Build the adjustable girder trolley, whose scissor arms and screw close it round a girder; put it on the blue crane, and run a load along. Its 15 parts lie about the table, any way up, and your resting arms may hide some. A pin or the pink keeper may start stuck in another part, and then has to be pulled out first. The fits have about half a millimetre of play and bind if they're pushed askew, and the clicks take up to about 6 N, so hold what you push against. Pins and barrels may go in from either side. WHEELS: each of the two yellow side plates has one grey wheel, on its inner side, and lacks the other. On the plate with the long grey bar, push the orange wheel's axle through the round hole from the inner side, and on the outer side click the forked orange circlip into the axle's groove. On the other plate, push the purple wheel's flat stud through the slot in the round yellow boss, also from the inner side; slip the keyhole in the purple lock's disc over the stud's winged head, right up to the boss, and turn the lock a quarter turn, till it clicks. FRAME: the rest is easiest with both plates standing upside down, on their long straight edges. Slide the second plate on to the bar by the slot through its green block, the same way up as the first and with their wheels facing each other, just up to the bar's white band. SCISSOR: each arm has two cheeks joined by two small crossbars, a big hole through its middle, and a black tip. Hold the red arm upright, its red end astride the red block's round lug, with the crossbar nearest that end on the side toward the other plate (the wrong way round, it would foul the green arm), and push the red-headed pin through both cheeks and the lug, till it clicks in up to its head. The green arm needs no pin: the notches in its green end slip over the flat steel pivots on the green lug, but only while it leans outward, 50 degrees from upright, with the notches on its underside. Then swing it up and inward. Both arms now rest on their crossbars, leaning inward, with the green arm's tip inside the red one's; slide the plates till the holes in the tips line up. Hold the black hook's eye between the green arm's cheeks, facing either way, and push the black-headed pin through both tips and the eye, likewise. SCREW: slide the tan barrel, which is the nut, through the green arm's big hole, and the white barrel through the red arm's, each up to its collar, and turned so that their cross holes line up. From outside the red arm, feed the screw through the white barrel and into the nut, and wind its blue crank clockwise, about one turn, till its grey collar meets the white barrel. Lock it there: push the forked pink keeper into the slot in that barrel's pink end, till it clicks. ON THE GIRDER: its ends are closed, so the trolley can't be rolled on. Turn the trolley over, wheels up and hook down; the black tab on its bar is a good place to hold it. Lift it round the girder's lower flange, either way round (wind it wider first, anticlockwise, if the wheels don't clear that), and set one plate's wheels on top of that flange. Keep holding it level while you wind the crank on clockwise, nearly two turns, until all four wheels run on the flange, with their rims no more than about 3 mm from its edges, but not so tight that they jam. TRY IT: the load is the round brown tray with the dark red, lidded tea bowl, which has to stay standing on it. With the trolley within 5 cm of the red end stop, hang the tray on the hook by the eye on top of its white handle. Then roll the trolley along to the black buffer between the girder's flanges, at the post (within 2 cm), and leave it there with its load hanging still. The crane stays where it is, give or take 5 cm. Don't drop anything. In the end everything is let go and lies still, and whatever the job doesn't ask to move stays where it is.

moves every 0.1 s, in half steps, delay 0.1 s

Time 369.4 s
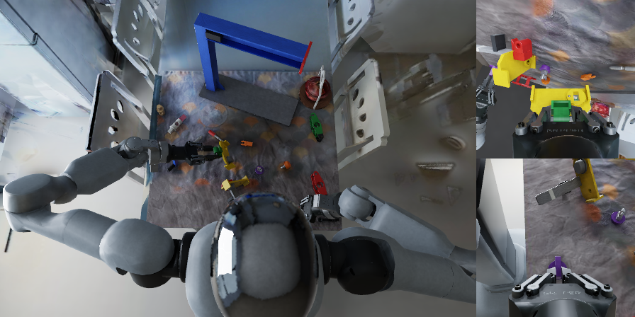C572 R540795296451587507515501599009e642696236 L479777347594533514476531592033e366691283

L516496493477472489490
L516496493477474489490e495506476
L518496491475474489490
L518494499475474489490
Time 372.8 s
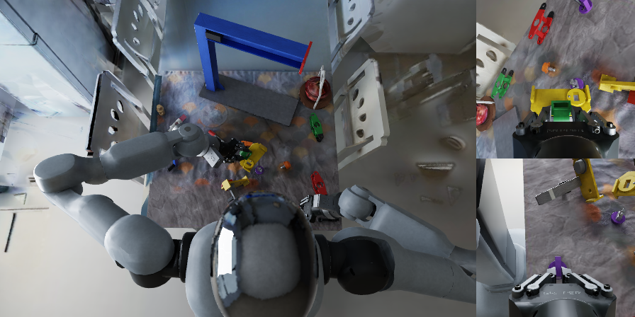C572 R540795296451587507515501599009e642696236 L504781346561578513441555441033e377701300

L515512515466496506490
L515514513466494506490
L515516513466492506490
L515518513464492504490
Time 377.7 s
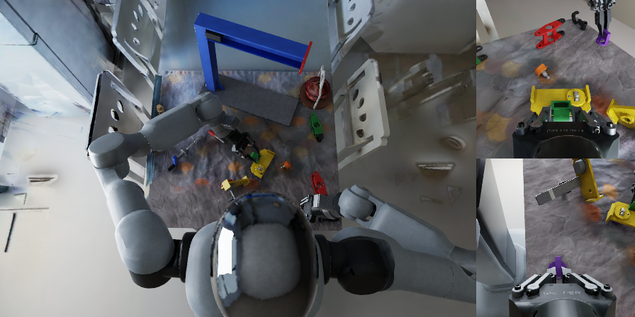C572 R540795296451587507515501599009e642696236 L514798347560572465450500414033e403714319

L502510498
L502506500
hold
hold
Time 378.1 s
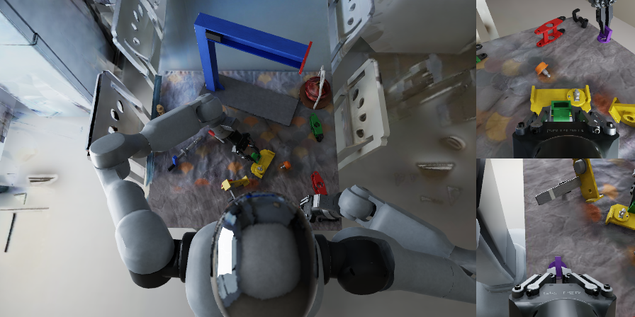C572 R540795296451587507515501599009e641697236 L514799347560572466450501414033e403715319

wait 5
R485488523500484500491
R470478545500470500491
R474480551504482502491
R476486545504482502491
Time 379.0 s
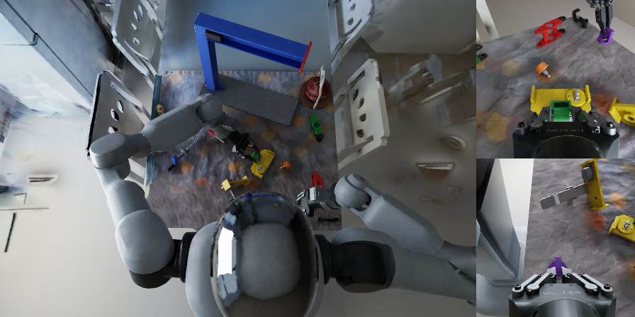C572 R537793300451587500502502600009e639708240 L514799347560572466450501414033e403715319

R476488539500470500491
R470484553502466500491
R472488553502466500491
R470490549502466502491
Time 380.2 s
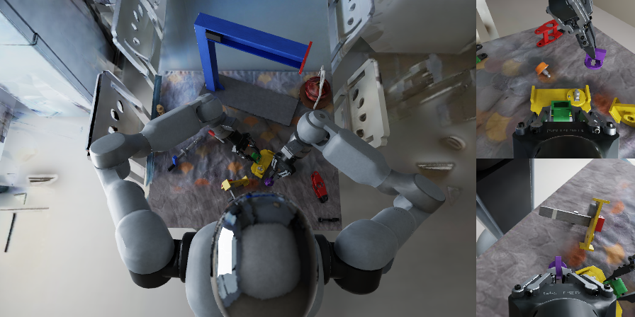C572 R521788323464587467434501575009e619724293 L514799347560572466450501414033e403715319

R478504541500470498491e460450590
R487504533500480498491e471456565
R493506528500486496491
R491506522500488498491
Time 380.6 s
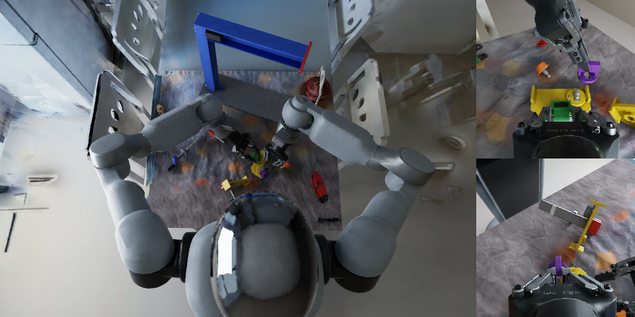C572 R518789330471587460421502561009e612716308 L514799347560572466450501414033e403715319

R487504519500490500491e480470535
R493504516500492500491e487462533
R497504518502492498491
R495504514500494498491
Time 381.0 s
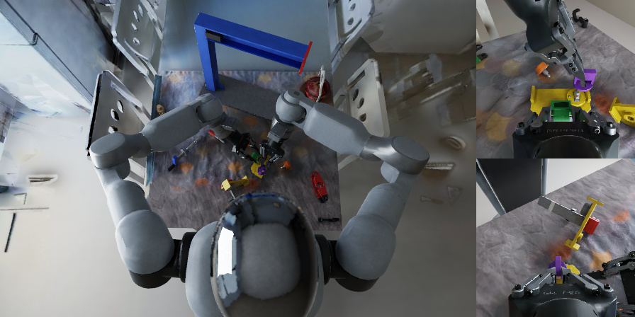C572 R515790334475587458416502555009e608712315 L514799347560572466450501414033e403715319

R493502512500494500491e485468527
R493502512500492500491e485458531
R503502512
R500502504
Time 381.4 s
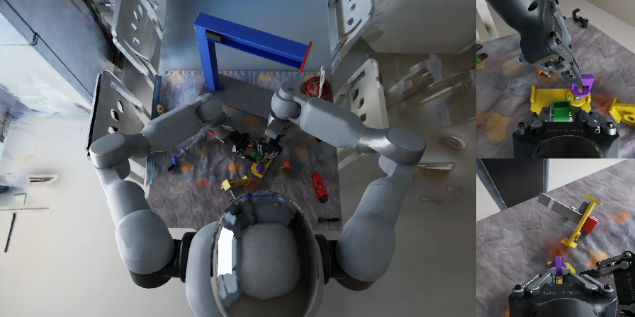C572 R514790336477587457414502551009e605707319 L514799347560572466450501414033e403715319

Re502488504
Re502488504
hold
hold
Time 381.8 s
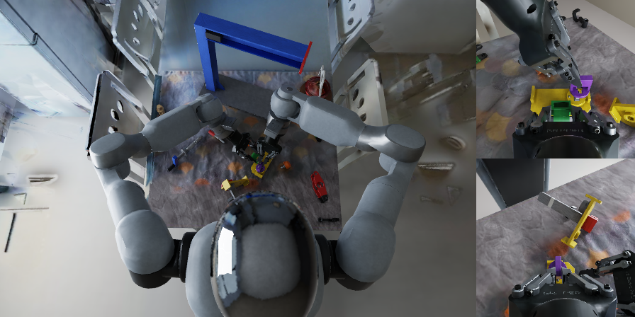C572 R514790336477588457414502550009e604705321 L514799347560572466450501414033e403715319

hold
R500504502
R502508506500498502491
R502506504e499470512
R500506500e499460516
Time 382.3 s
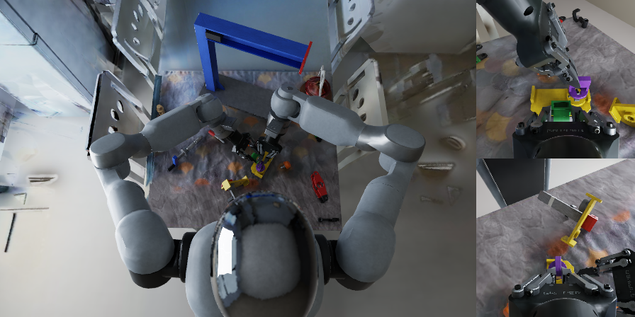C572 R514791337476587457413501550009e604704321 L514799347560572466450501414033e403715319

R506504502
R504504500
Re496472510
R500502500e495464514
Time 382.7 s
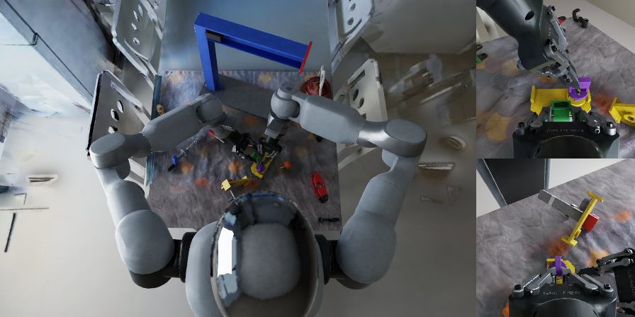C572 R514792336476587457413501550009e604700323 L514799347560572466450501414033e403715319

R504504504
R502506502
R500508500
R500508500e494476508
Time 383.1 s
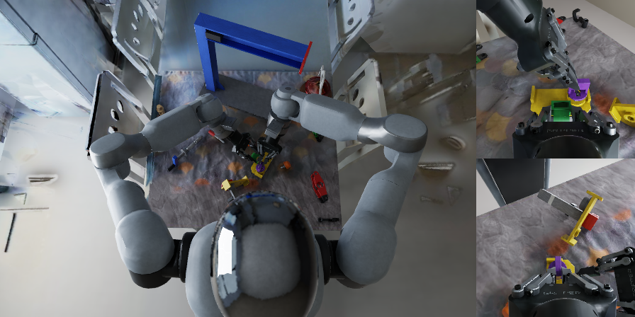C572 R514792337477587457413501550009e603696324 L514799347560572466450501414033e403715319

R500508498e492472510
R502506500
R502504500
hold
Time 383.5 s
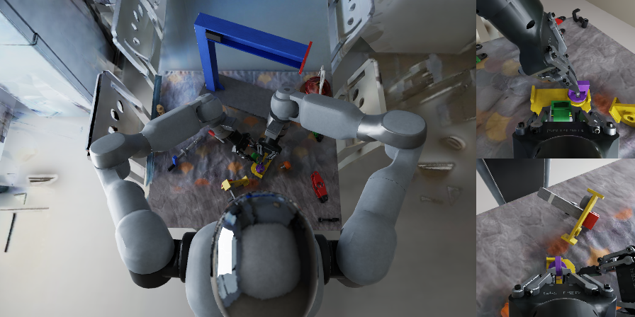C572 R514794337477587457413501550009e602693326 L514799347560572466450501414033e403715319

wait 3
R500506500
R500510500
R500512500
R500512500e490488508
R500508498e492486506
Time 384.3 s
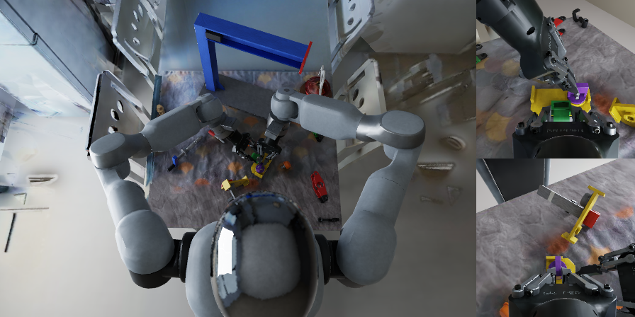C572 R514795337477587457413501550009e601693326 L514799347560572466450501414033e403715319

hold
hold
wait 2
R500502500500516498491
R500502500500532498491
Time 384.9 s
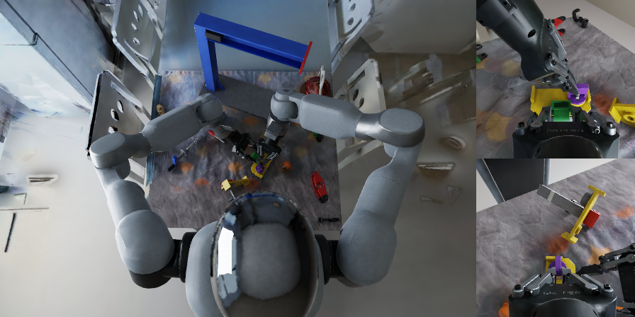C572 R514796337476587457414502551009e601691326 L514799347560572466450501414033e403715319

R502502500500536500491
R502502498500534502491
R500502498500536500491
R500502498500536500491
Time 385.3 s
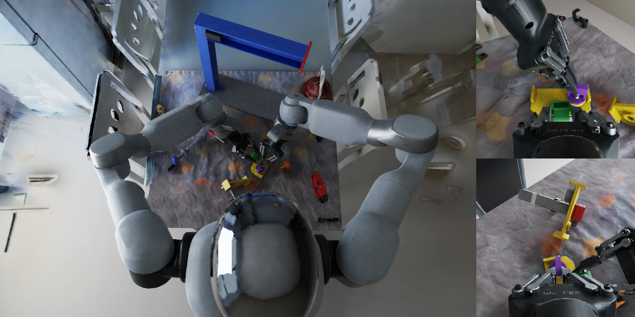C572 R514796337467587465430502571009e609691321 L514799347560572466450501414033e403715319

R500502498500534500491
R500502498500536502491
R500502498500536502491
R500502498500534500491
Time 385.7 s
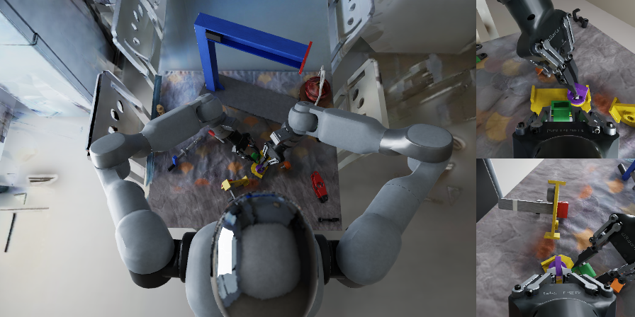C572 R514796337458587474451502587009e616693315 L514799347560572466450501414033e403715319

R500502498500534500491
R500502498500536500491e532524459
R500504498500536500491e530526457
R500502498500536502491
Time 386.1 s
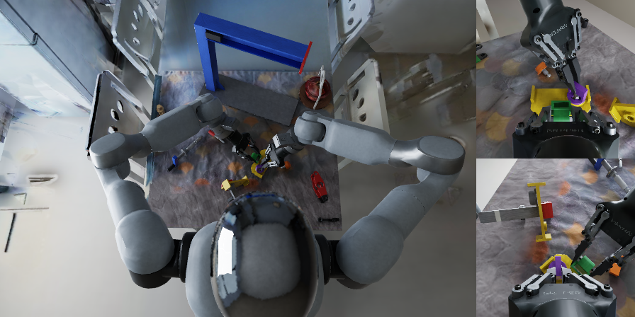C572 R514796338453587486475502597009e622695308 L514799347560572466450501414033e403715319

R500502498500534502491
R500504498500534500491
R500504498500536500491
R500502498500536500491
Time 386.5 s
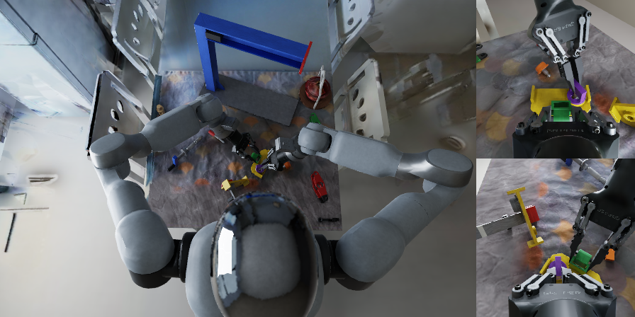C572 R514796338451587498501502600009e627699300 L514799347560572466450501414033e403715319

R500504496500534500491e513506479
R500504496500534500491e509502484
R502504496502532500491
R502504496500534500491
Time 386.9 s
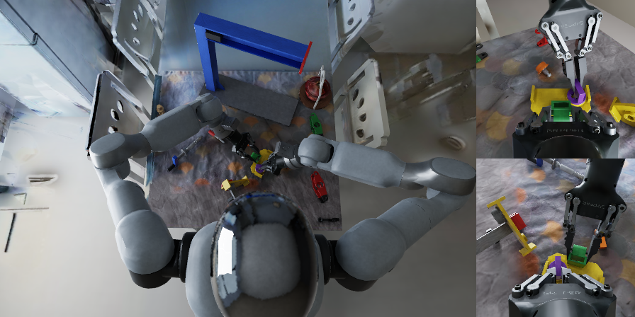C572 R514796338452587512527502596009e630701296 L514799347560572466450501413033e403715319

R502504496500534500491e500494502
R502504496500532498491
R500504496500518498491
R500504496
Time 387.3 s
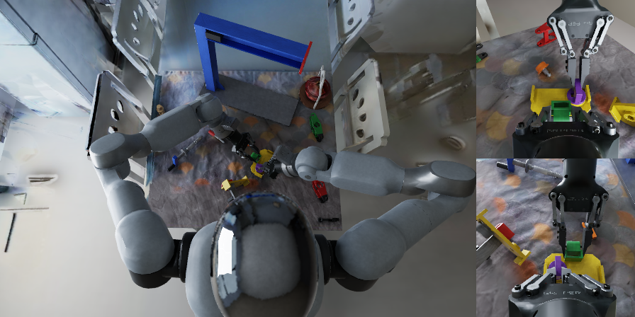C572 R514796338456587523549502587009e630702294 L514799347560572466450501413033e403715319

R500504496
R500504498
R502504498
R502504498
R502504498
R502504498
R500504498
R500504498
R502504498
R502504498
R502504498
R502504498498500500518
R502504498498500500518
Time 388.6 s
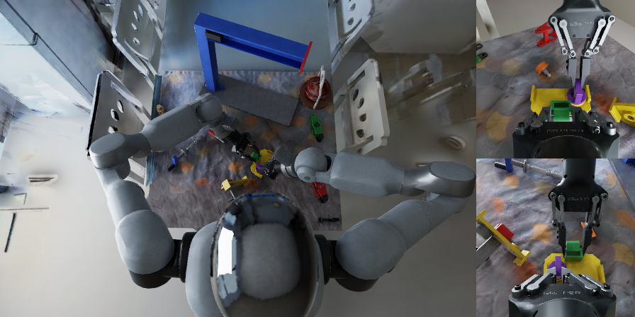C572 R514796338456587524550501587010e630702294 L514799347560572466450501413033e403715319

R502502498498500500514
hold
hold
hold
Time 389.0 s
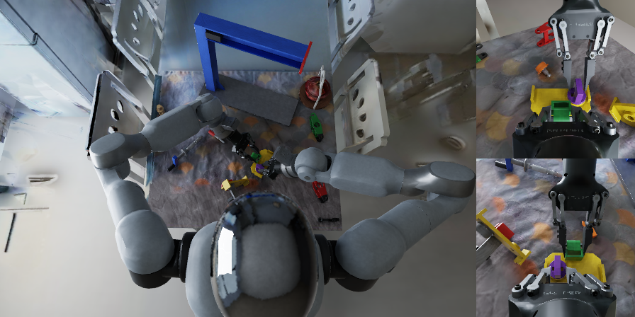C572 R514796338456587523549502587025e630701294 L514799347560572466450501414033e403715319

hold
R518466491
R535430482
R524446489
R506480496
R498500494
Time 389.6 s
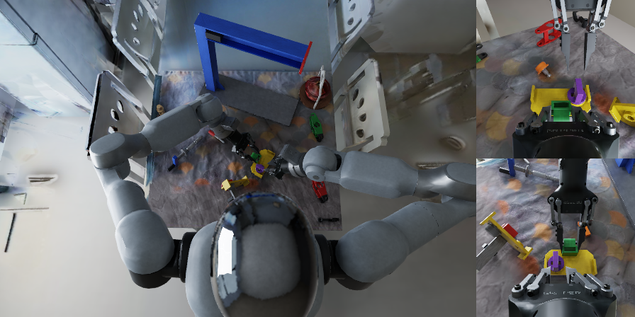C572 R518787336456587523550502587025e634694291 L514799347560572466450501414033e403715319

R498498498
hold
L486454499
L474408499
L474374507
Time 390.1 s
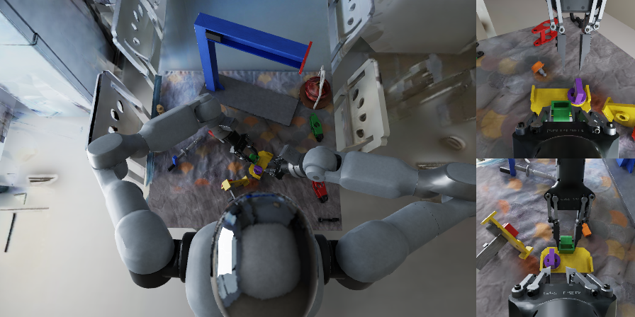C572 R518787336456587523550502587025e634694291 L511796346558573465450498413033e400713318

L482368505504502496490
L478374495510510496490
L478374493518516491490
L481388487526522489490
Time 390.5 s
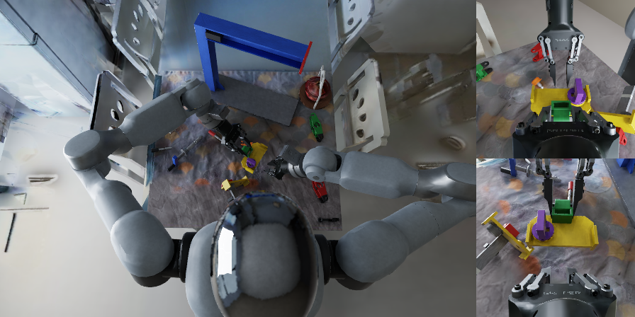C572 R518787336456587523550502587025e634694291 L504773345558574465447502415033e392703316

L483402483530528489490
L489418480530530489490
L491428484530528489490
L491438482528528491490e477458487
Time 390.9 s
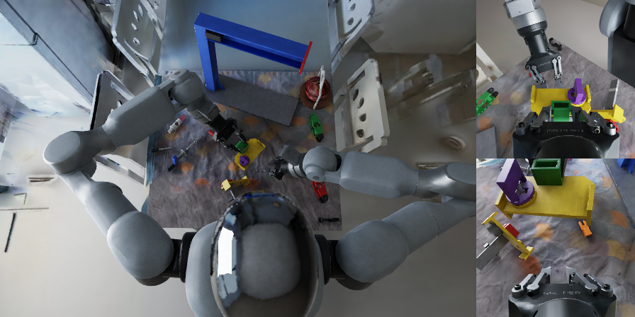C572 R518787336456587523550502587025e634694291 L500756342557576469433520428033e385695312

L491442482530528491490e479456487
L493452482530528491490
L495460480528528491490
L499460480530528489490
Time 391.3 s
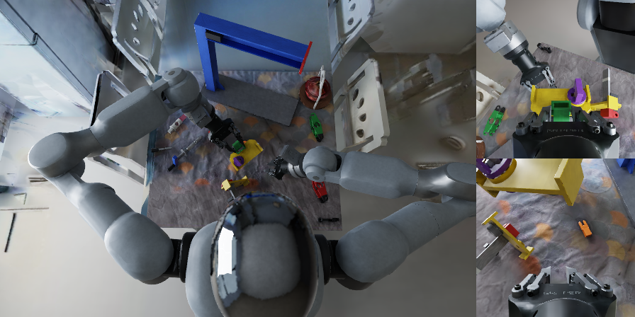C572 R518787336456587523550502587025e634694291 L497748339555579473422536448033e381689309

L497460482530528489490
L499464480530528491490e483472481
L499468482530528491490e483470481
L499474476528530491490
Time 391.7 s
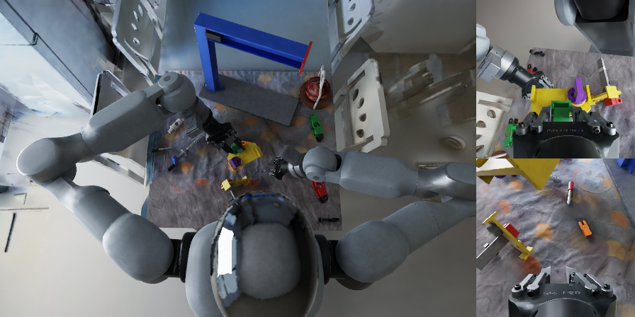C572 R518787336456587523550502587025e634694291 L496742336555581479417549473033e377686305

L499476476528528491490
L501476478528528489490
L503478478528528489490
L503484476528528491490
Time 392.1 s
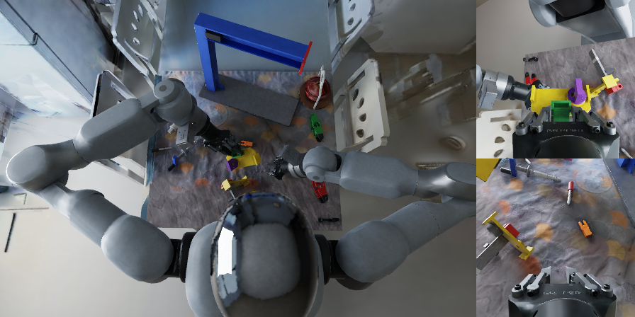C572 R518787336456587523550502587025e634694291 L495740332556581483418557500033e374684301

L503484476528530491490
L503486474528530491490
L503488476528528491490
L507492472530524493490
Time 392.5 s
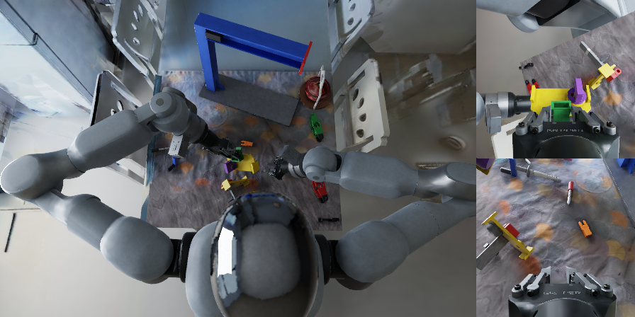C572 R518787336456587523550502587025e634694291 L495739328557581488423558528033e371683296

L505492480516518493490
L503492476514524491490e503302476
L495498484524528491490e505326468
L489504474530534491490e498384458
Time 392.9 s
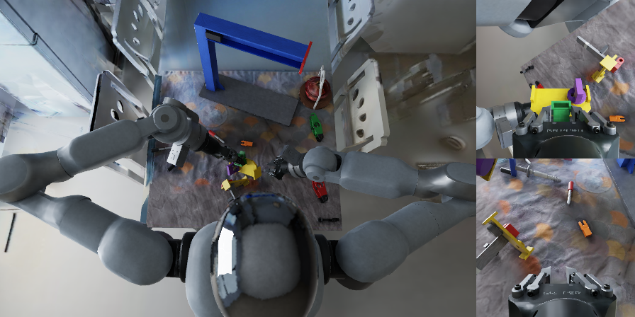C572 R518787336456587523550502587025e634694291 L497738325560580492430557544033e369671292

L488508464532536493490e490446454
L498508460526530493490
L508506466526528491490
L511508467524528491490
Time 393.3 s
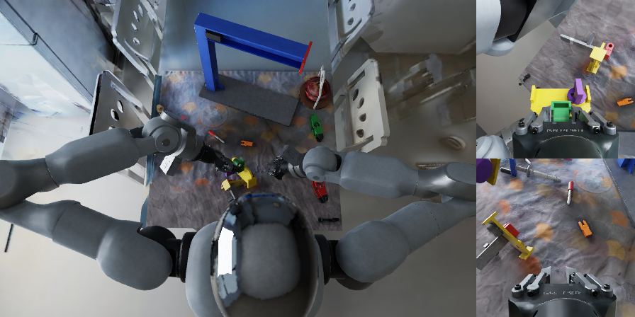C572 R518787336456587523550502587025e634694291 L496741320563578496446547570033e368661285

L513512467524528491490e491510480
L511514469526528491490e493504480
L511520467526528491490
L513524467524526491490
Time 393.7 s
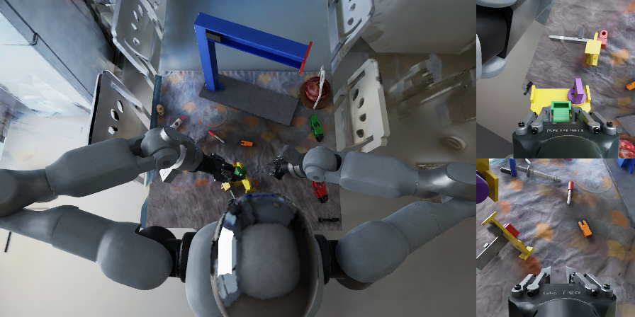C572 R518787336456587523550502587025e634694291 L497745316566575498465533588033e366665281

L514532463524526491490
L516536463524528491490
L518546459522528493490
L520554463524526493490
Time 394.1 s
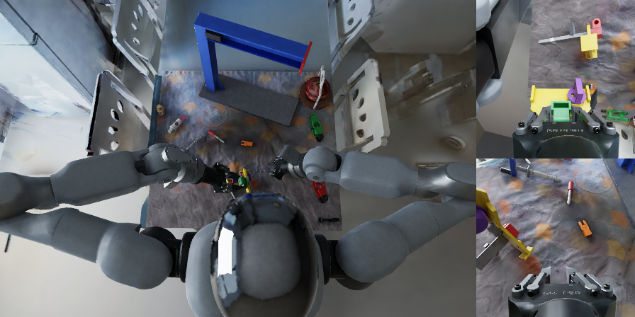C572 R518787336456587523550502587025e634694291 L500753310570571499485516598033e365668281

L513532473512514495490
L513534477506510498490
L519548481514512495490
L519562471512514495490
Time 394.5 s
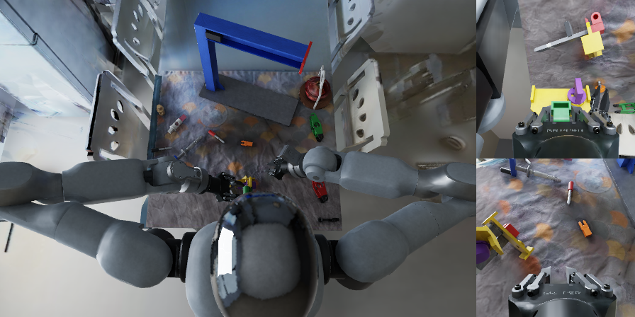C572 R518787336456587523550502587025e634694291 L503762305573569499497505600033e368669288

L511536483506508498490
L512538489
L520550489
L519560483
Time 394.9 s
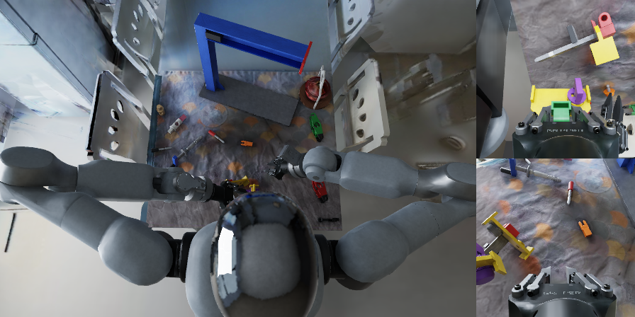C572 R518787336456587523550502587025e634694291 L506773301574568498502501600033e372672298

L516540491
L514532497e515530523
L516528501e515530519
L512528499
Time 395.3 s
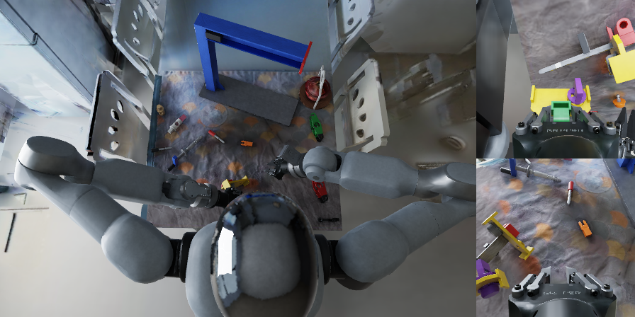C572 R518787336456587523550502587025e634694291 L508783298573568497502501600033e378678306

L512520501
L510514502
L510510504
L508508504
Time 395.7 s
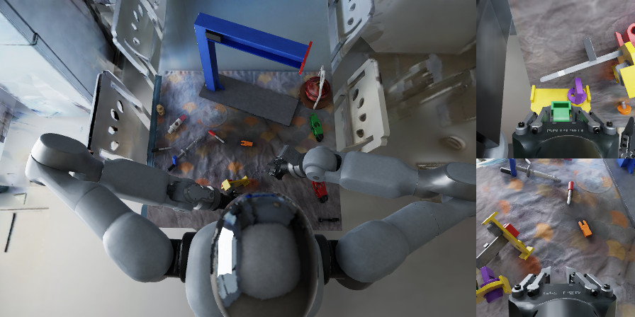C572 R518787336456587523550502587025e634694291 L510788297573568497502502600033e381683310

L508508506
L508506506
L508506504
L508502504
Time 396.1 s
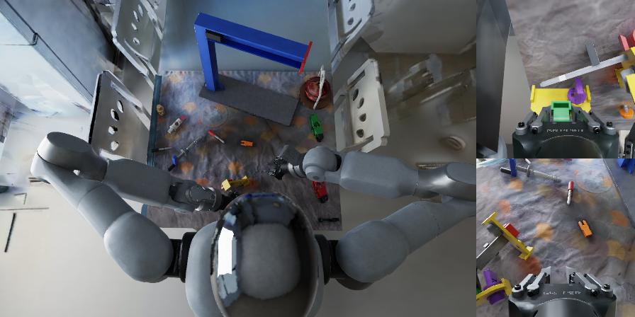C572 R518787336456587523550502587025e634694291 L511791296573568497502502600033e382685312

L506498506
L506494508
L504492506
L504492506
L504492506
L504492506
L504492506
L504494504
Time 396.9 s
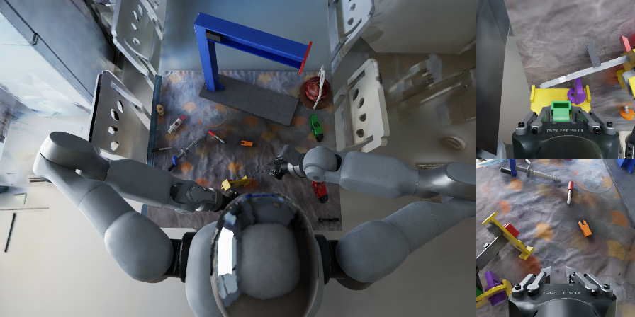C572 R518787336456587523550502587025e634694291 L511792297573568498502501600033e383686312

L502496502
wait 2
L500506502
L502512502
L500512500
L500512502
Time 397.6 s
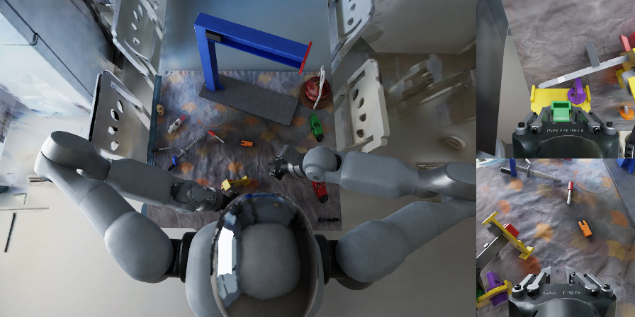C572 R518787336456587523550502587025e634694291 L512792297574568498502501600033e383686313

L500514502
L500514500
L500508500
hold
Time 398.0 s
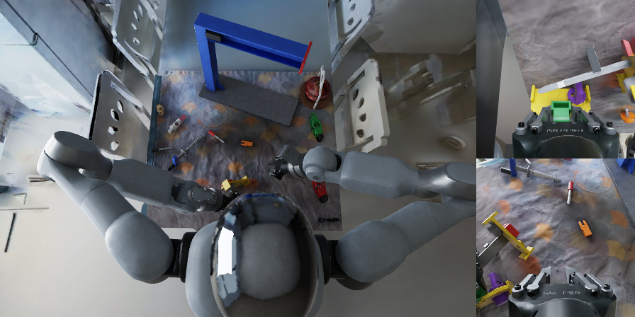C572 R518787336456587523550502587025e634694291 L512794297574568498502501600033e384687313

hold
hold
L500500500500500502517
L500500500500500502517
L502500500500500500515
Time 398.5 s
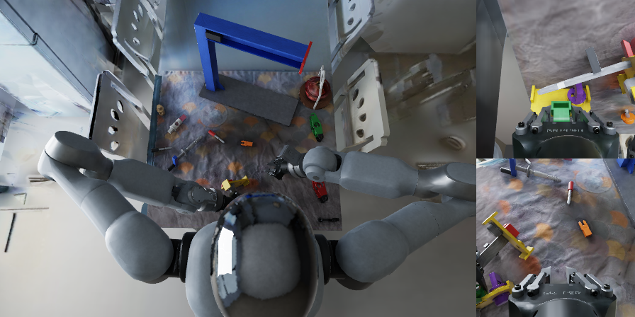C572 R518787336456587523550502587025e634694291 L512795297573568498502501600039e384688313

L500500502500500500505
hold
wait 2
L470474503
L442446503
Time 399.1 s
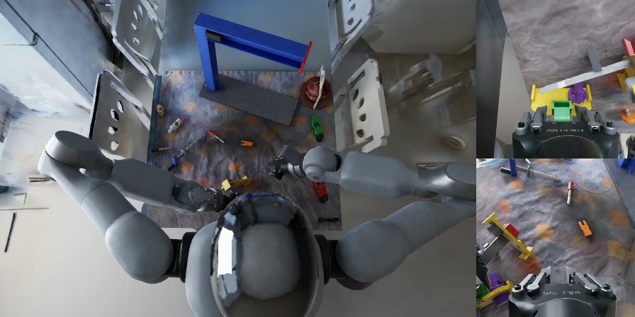C572 R518787336456587523550502587025e634694291 L511794297573568498502501600048e384687312

L460460500
L492486494
L500498494
hold
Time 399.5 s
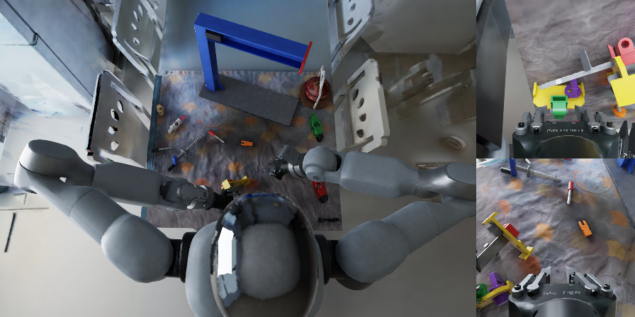C572 R518787336456587523550502587025e634694291 L505788298573568498502501600048e376680305

hold
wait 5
R484490493500486500500
R467478483500470500500
R465476490502464498500e475448557
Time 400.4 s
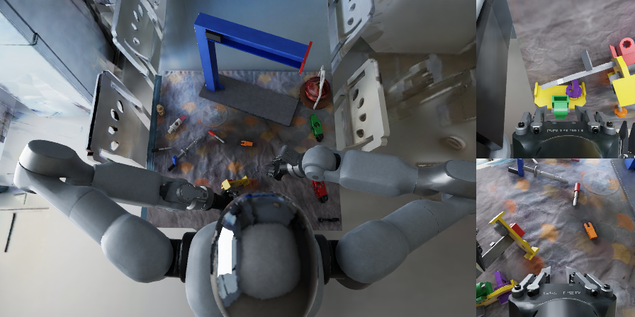C572 R516786333454587518543503590025e633691294 L504788297573568498502501600048e376680304

R472484493502464498500e471446557
R476490497502462496500
R478492497500464496500
R474494497500464498500
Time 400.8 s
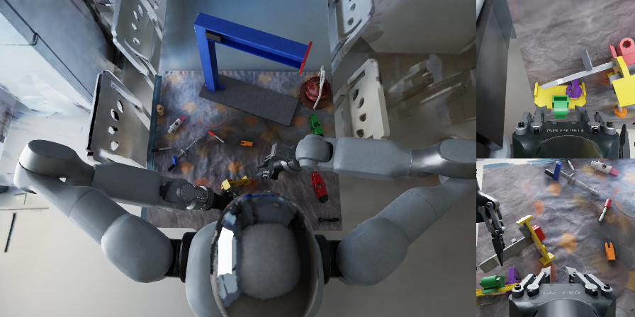C572 R509783330452588505516503599025e627682305 L504788297573568498502501600048e376680304

R474496497500464498500e450446556
R474498495500466498500e445440559
R478500497502464498500
R478504495502464498500
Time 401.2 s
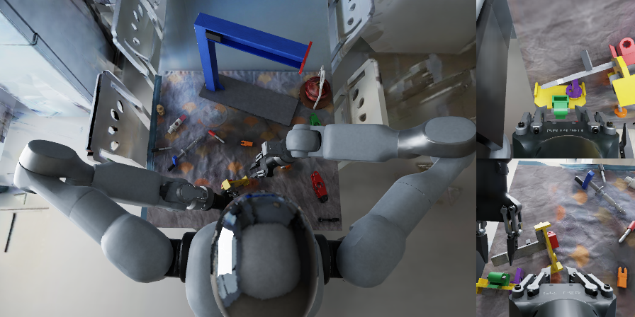C572 R503781327453588491489504599025e617674315 L504788297573568498502501600048e376680304

R476506497502470498500
R482504499500480498500e455476532
R488506501500486498500e461476526
R490506502502486498500
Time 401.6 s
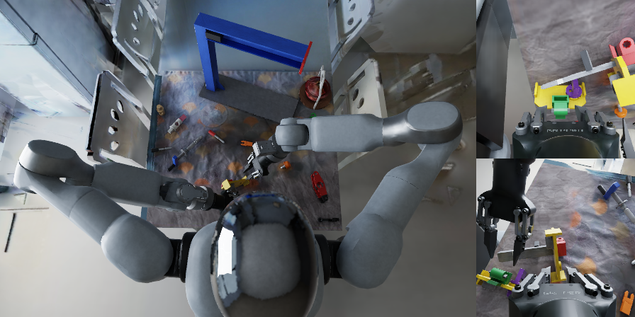C572 R498782325456588483470504595025e608669323 L504788297573568498502501600048e376680304

R490506498500488500500
R488506499500490500500
R490508498500490498500
R488508495500488498500
